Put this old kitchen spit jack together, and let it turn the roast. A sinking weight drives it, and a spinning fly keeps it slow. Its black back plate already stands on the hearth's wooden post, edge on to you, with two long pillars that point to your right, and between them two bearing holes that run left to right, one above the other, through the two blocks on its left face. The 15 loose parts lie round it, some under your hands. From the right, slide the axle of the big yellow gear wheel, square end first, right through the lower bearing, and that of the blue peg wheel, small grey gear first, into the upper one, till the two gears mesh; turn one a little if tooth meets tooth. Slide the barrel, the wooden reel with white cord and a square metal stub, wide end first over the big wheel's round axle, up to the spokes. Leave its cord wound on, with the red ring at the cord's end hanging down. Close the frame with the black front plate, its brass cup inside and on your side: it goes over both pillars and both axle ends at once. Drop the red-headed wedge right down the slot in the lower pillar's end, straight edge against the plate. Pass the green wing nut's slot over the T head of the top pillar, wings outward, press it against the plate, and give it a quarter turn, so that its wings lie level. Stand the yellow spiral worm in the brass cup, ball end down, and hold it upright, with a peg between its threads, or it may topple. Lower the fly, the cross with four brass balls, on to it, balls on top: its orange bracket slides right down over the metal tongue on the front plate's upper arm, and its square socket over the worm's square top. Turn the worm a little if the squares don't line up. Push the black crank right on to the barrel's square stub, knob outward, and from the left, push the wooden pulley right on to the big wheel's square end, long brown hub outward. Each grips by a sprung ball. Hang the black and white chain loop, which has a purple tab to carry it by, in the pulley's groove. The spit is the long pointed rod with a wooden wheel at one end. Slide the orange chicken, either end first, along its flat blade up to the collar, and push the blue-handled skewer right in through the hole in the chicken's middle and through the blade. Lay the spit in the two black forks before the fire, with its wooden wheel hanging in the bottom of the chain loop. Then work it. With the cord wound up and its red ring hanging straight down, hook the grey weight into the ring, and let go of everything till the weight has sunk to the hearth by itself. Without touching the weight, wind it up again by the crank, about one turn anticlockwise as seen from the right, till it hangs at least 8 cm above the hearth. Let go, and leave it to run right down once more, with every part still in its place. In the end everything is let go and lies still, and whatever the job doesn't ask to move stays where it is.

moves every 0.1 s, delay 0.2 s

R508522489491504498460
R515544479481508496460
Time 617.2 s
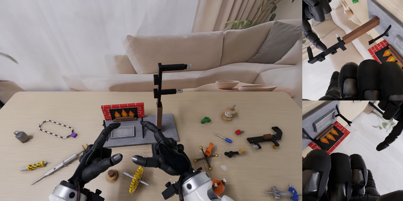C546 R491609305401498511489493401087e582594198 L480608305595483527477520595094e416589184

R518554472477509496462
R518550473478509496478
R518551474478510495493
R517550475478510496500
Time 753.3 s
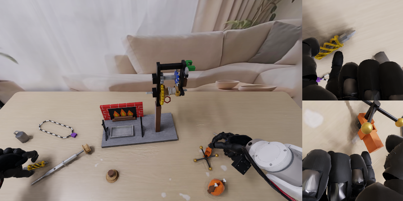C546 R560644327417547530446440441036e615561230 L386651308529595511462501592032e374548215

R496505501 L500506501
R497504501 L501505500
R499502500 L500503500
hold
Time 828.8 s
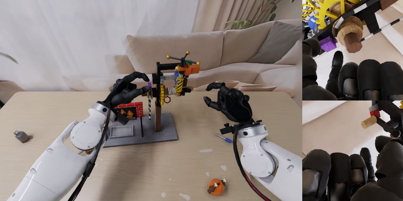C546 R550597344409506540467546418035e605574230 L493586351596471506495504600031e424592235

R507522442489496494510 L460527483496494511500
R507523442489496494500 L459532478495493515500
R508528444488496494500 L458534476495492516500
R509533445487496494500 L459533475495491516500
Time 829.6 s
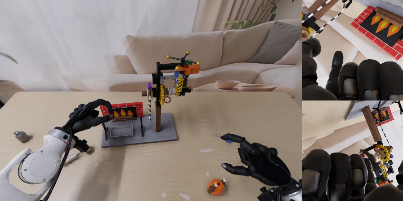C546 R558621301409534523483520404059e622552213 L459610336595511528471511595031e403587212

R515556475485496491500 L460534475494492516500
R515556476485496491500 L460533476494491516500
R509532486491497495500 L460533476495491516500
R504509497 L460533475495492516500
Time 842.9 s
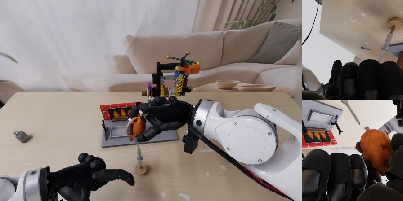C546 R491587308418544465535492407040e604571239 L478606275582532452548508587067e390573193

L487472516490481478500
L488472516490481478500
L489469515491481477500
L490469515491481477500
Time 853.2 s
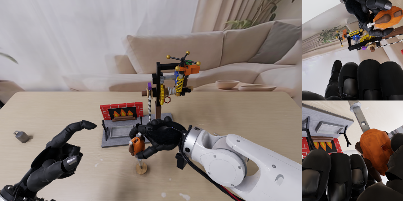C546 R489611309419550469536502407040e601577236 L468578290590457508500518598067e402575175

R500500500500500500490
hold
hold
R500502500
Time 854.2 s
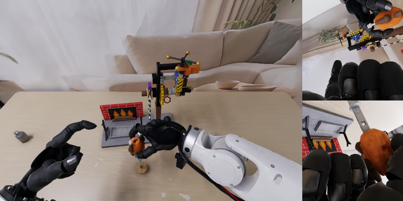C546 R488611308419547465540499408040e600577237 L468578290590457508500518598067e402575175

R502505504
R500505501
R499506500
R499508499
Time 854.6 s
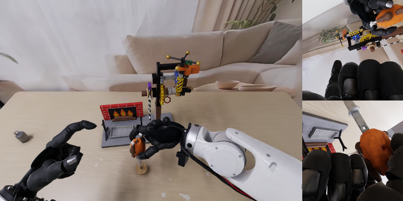C546 R489613309420543459544497410040e599577238 L468578290590457508500518598067e402575175

R500508499
R500507499
R499506500
R499507500
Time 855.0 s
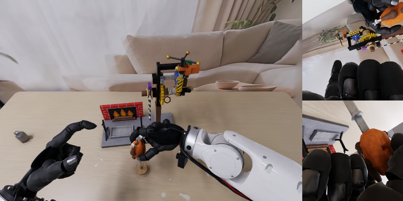C546 R489616309420543459544497410040e598578238 L468578290590457508500518598067e402575175

R500506500
R500507499
R499507499
R499507499
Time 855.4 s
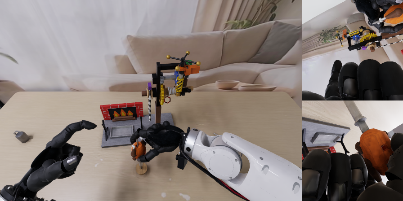C546 R489618309420543459544497410040e597579238 L468578290590457508500518598067e402575175

R499506500
R500507500
R500506499
R499507499
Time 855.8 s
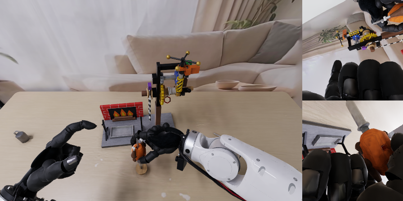C546 R489621309420543459544497410040e596579238 L468578290590457508500518598067e402575175

R499507500
R499505500
R500504500
R500505499
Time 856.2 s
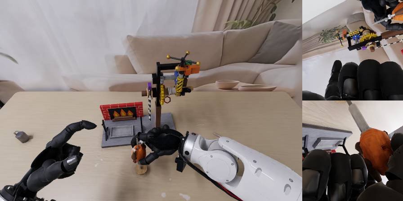C546 R489623309419543459544497410040e596580238 L468578290590457508500518598067e402575175

R500500500
R500500500500500500490
R500500500
hold
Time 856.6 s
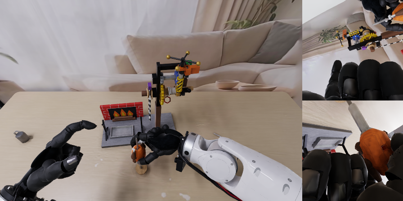C546 R489623309419543459544497410040e595580238 L468578290590457508500518598067e402575175

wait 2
R500500500500500500540
R500500500500500500540
R500500500500500500528
R500500500500500500505
hold
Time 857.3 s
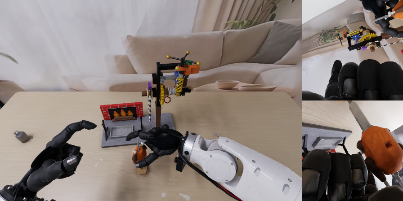C546 R489623309419543459544497410073e595580238 L468578290590457508500518598067e402575175

hold
hold
hold
hold
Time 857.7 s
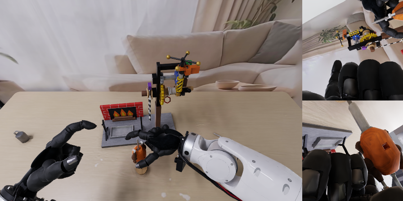C546 R489623309419543459544497410074e596579238 L468578290590457508500518598068e402575175

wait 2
R510491505
R519482509
R523475514
R522474513
R513484508
R504494504
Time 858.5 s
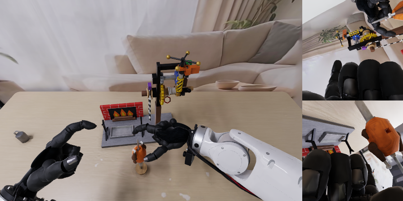C546 R497616313419543459544497410074e599576238 L468578290590457508500518598068e402575175

R499498500
R499498500
R499498500
R499498500
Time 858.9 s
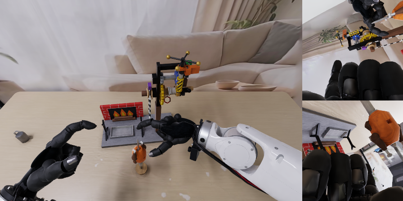C546 R499615314419543459544497410074e602574238 L468578290590457508500518598068e404576174

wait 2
R521507505500508496460 L506521501503491511460
R544515510500515493460 L511542503507483521460
R556521511499518491479 L514549502507480521486
R554520510499518491495 L514550503507480521500
R553520509499518491500 L515550501507481521500
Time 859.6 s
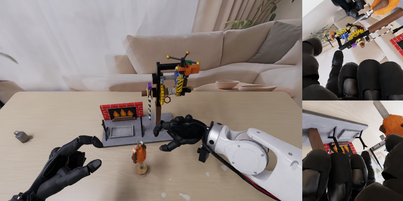C546 R513619318417549474527494404032e607571233 L471592291595481524477505597028e412579170

R553520509499518490500 L515550501507481522500
R553520509500518490500 L515541499509484523500
R553519510500518491500 L514533496510487524500
R553521510499518491500 L509509488511495526500
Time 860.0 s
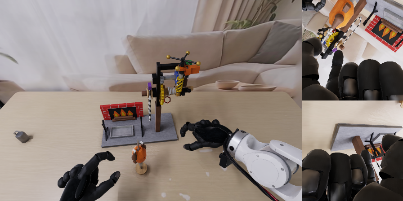C546 R535627323420560496499492400029e613566226 L476611291587509548454480586028e426583167

R553520510499518491500 L506489480511502527500
R555521510499518491500 L498464475511510524500
R555521511499519491500 L495450472508516520500
R556521511499519491500 L493443473508518519500
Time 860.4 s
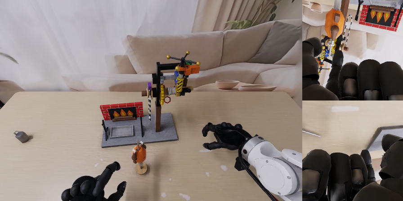C546 R559636328432571518469493405029e615564222 L478606283580535549473448581028e419577165

R554521511499518491500 L494442473508518519500
R554521511499518491500 L495454479511518521500
R554521511500519490500e490516500 L497465484515519522500
R533512507500511494500e493511499 L499485494518518522500
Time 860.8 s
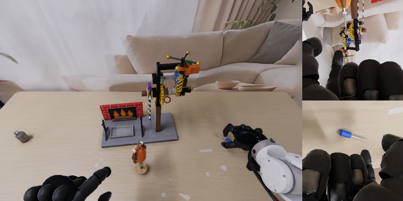C546 R578643333446578531447497415029e614566222 L476587274579550535506436577028e402564164

R511505501499503499500 L501497501520517521500
R503501499 L501512509521515520500
R502500499 L502520514523514519500
R502500500 L504528519524514517500
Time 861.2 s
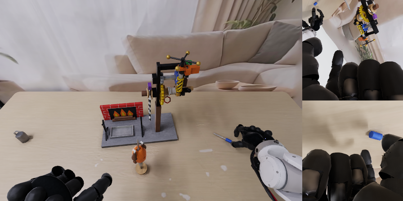C546 R586646334453581536439499421029e612569222 L477585273569564533544426551028e390560174

R502500500 L505532521524514516500
L505535523524513516500
L505535524524513516500
L506535524524513516500
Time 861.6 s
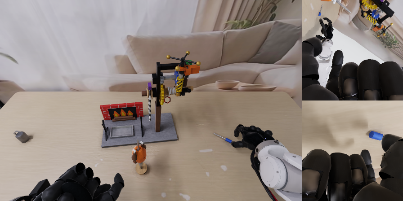C546 R586646334453581536439500421029e612569222 L479598280560568543570430512028e388569190

L506535524525513515500
L506534524525514515500
L506535524524514516500
L506534524524513515500
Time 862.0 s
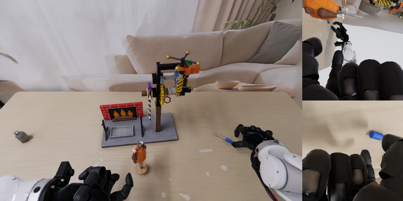C546 R586646334453581536439500421029e612569222 L481614288554563555583451474028e392578205

L507534523524513515500
L507534523524513516500
L507534523524513515500
L505519514513508508500e505499523
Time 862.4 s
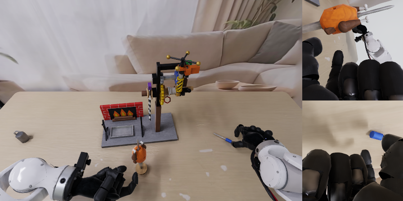C546 R586646334453581536439500421029e612569222 L484629297552554566583487445028e397582218

L502504505503502502500e497495511
L499499502
hold
hold
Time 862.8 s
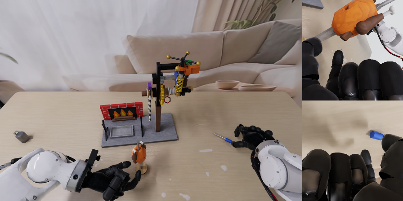C546 R586646334453581536439500421029e612569222 L485634300553550569579500439028e400583225

hold
R499502501 L501501503500502500500
R498505503 L502503505500503500500
R497505503 L502503506500503500500
R496505503 L502503505500503500500e498493518
R496505504 L503503506500504500500e498491520
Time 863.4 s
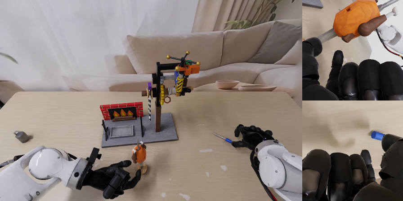C546 R587647335454581536439500421029e611570223 L485635302555550567577500436028e401583228

R495505503 L501504505500504501500
R495505503499499501500 L502504506500503500500
R495506503 L503504506500503500500
R496505503 L502503505499503500500e501493517
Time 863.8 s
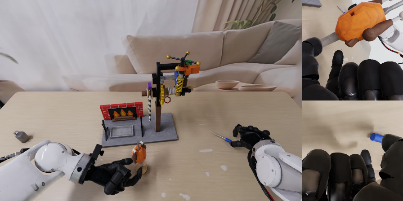C546 R586649336453581535439499421029e610571224 L486636304558550564574500433028e401581234

R495505503 L502503505499503500500e500491518
R495505503 L501505506
R495505503 L502504505500502500500
R495505502 L504503504
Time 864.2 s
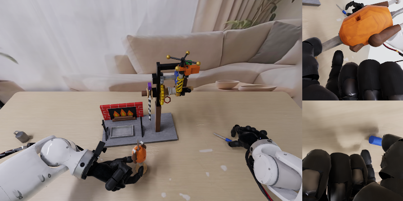C546 R585651338453581535439499421029e609573225 L487637306561550562571500430028e403579239

R494505503 L504504505e502495510
R494505502 L504503504e500494510
R495505502 L503504504
R495506503 L503505504
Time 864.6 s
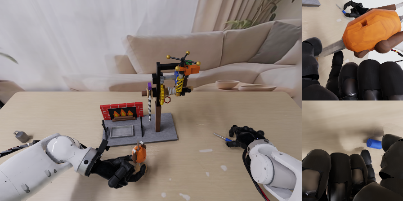C546 R584653338453581535439499421029e607574226 L489638307562550561570499429028e405579242

R494505503 L504503504
R495504500 L502502502
R496503498
R496503498
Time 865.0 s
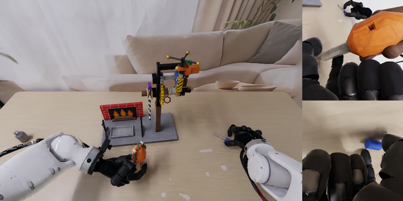C546 R583654340453581536439500421029e606575227 L490639309562550561570499429028e406579244

R496503498
R496503498
R500500500500500500500
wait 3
R499500500500500500472 L500500500500500500472
R499500500500500500472 L500500500500500500472
R500501499
hold
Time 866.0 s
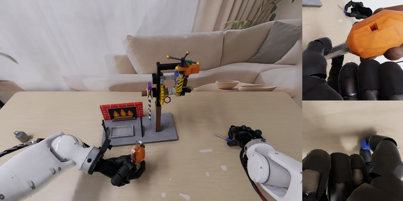C546 R583653340453581536439500421009e606575227 L490640309562550561570500429009e406579244

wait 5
R499486499 L499500500499500499496
R499472499 L499501501
R487465495493500506496 L499501502498500499496
R475467488485501512496 L498502501498500498496
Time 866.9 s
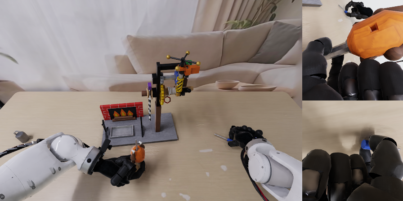C546 R584649339454582535439499421009e608573227 L490640309562550560570498429009e407579244

R465471484481501516496 L498502501498500498496
R462477482479501517496 L498503501e501496506
R461482481477501518496 L497503501498500499496e500495507
R462482481477501518496 L496504500
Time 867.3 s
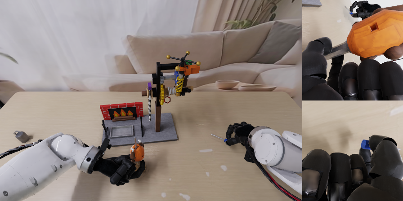C546 R571641330437577512441462429009e612567229 L490640309564549559570494429009e408579245

R463482482478501518496 L497504500
R464485482477502517496 L498504499
R464487480476502517496 L498504499
R463487480476502518496 L498504499
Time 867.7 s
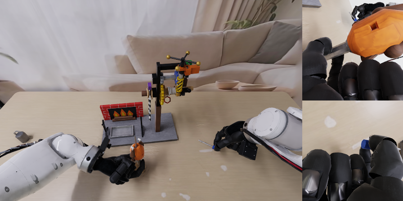C546 R555635320419557488455425451009e610566235 L490640310565549559570493429009e408578247

R464488480476502518496 L497504499
R464489480476502517496 L497504498e498495504
R464490479476502517496 L497504498e498495505
R463490479475502518496 L497504498
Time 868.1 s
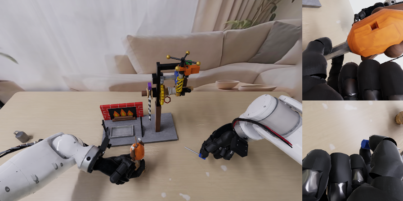C546 R539630309407526474478404484009e604569242 L490640310565549559570493429009e408578247

R464491478475502518496 L497503499
R464491478475502517496 L497503499
R463491478475502517496 L497503499
R461492479475502517496 L497503499
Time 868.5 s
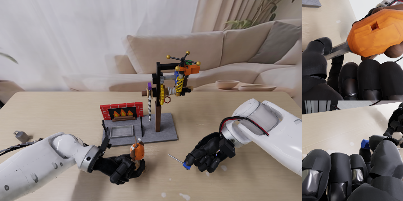C546 R523626299404490473504402521009e596573247 L490640310565549559570493429009e407577248

R466496491483501511496 L497503499
R471499502491501506496e481500516 L497503499
R484498506497501503496e491496513 L497503499
R497503502 L497503499
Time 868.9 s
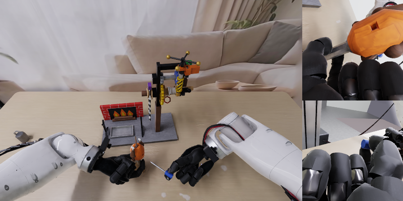C546 R509622295408466482523414546009e588577250 L490640310565549559570493429009e407577248

R501501501 L497503499
L497503499
L497503499
L497503499
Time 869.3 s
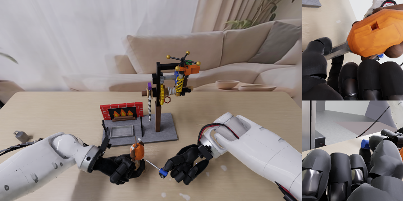C546 R508623295408466481522414546009e586576253 L490640310565549559570493429009e407577248

L497503499
L498503499
L498503499
L497503499
R499498503499499500496 L497503499
R498497505497498500496 L497503499
R498497505497498500496 L498503499
R498498505497498500496 L498503499
R497498505497498501496e492488517 L497503499
R497499503e495488514 L497503499
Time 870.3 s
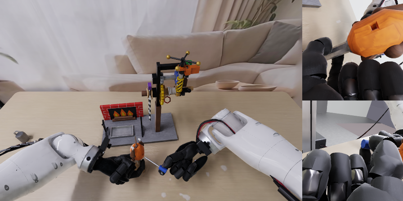C546 R507621297408465480521416549009e584574257 L490640310565549559570493429009e407577248

R500505501500498497496 L498503499
R498503501 L498503499
R496501502 L497503499
R496501502 L497503499
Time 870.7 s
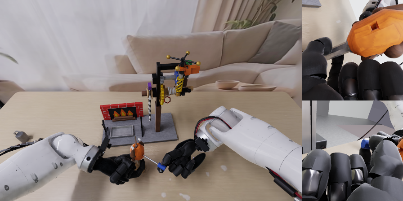C546 R506621298409465479520416551009e582572260 L490640310565549559570493429009e407577248

R495501503 L498503499
R494501503e495493509 L498503499
R494500503e495492509 L497503499
R495503502 L497503499
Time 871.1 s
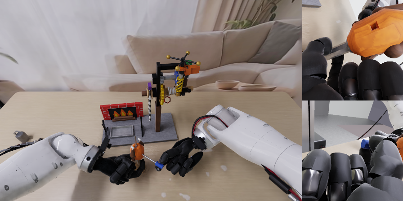C546 R504621300409464479522417551009e580571262 L490640310565549559570493429009e407577248

R495502503 L498503499
R494500503 L498503499
R493500504 L498503499
R494500503 L498503499
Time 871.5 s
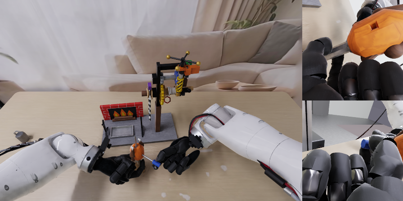C546 R502621301409465478520416551009e577569264 L490640310565549559570493429009e407577248

R494500503e493494507 L498503499
R494500503e493493508 L498503499
R495502502 L498503499
R495502502 L498503499
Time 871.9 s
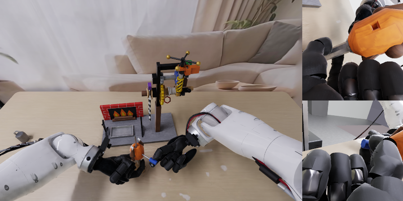C546 R499621303409465479520416551009e575568266 L490640310565549559570493429009e407577248

R493501503 L498503498
R494501503 L498503498
R494501503 L498503498
R494501503 L498503498
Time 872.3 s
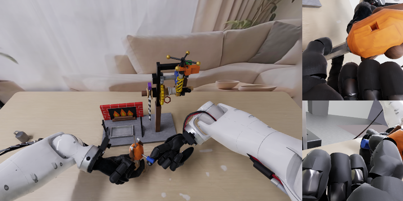C546 R497621304409465478520416551009e571568268 L490640310564549559570493429009e407577248

R495501503 L498503499
R495501503 L499503499
R495501503e490495506 L499503498
R495501503e490494506 L498503498
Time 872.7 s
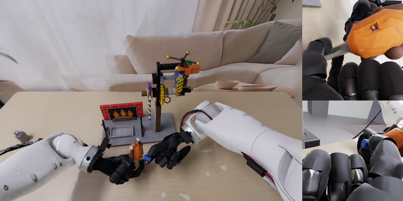C546 R495621305409465479520416551009e568567269 L490640310564549559570493429008e407577248

R497502502 L498503498
R498501501 L499503498
L499503498
L498503498
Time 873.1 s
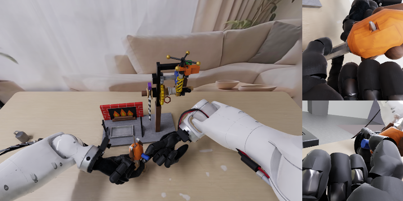C546 R494622306409465478520416551009e565566270 L490640310564549559570493429008e407577248

L498503498
L499503498
L499503498
L498503498
L499503498
R499500500499500500514 L499503498
R500500500500500500513 L499503498
R500500500500500500505 L499503498
L499503498
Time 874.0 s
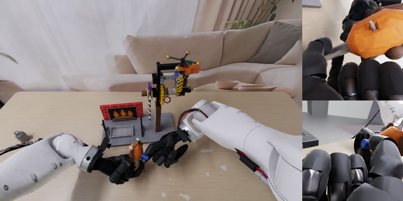C546 R493622306409465478520416551014e564566270 L490640310564549559570493429008e407577248

L499503498
L499503498
L499503498
L499503498
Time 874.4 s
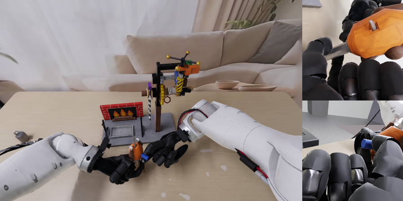C546 R494622306409465479520416551014e563566271 L490640310564549559570493429008e407577248

L499503498
L499503498
L499503498
L499503498
L499503498
L499503498
R508503502 L499503498
R515506503 L499503498
R517509504 L499503498
R510506502 L499503498
R508505501 L499503498
R509505501 L499503498
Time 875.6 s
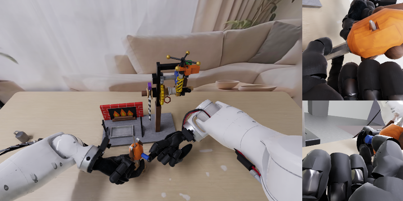C546 R498623307409464479521417551014e560566271 L490640310564549559570493429008e407577248

R509506501 L499503498
R508506501 L499503498
R508505501 L499503498
R509505502 L498503498
